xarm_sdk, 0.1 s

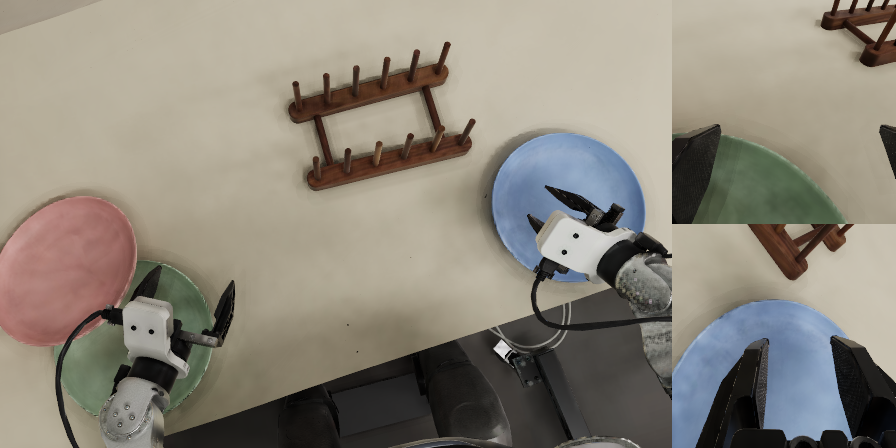R 255 -253 78, 77 25 -58, 59 -62 52, 35. L 282 165 56, 79 -48 -38, -47 -87 15, 84. Camera 147 31 836, 20 -6 -98, -27 -96 0
right.set_servo_cartesian([255.5, -252.6, 77.8, 138.5, -38.9, 72.7])
right.set_gripper_position(351)
left.set_servo_cartesian([281.9, 165.4, 56.1, 158.9, -66.0, -8.8])
left.set_gripper_position(850)

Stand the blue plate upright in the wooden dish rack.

right.set_servo_cartesian([225.7, -283.3, 83.4, 136.2, -27.0, 86.4])
right.set_gripper_position(287)
